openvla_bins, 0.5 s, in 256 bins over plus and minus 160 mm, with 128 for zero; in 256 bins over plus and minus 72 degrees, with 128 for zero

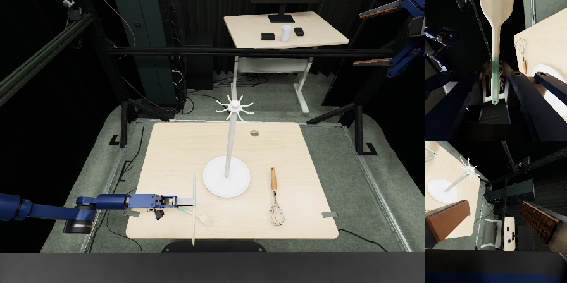R 282 -194 391, -56 -19 81, -6 -96 -27, 75. L -70 192 642, 100 0 0, 0 36 93, 12. Base. Camera 803, -1 -63 -77

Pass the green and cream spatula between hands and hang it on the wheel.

124 133 131 123 126 129 255 128 128 128 128 128 128 0 128 128 128
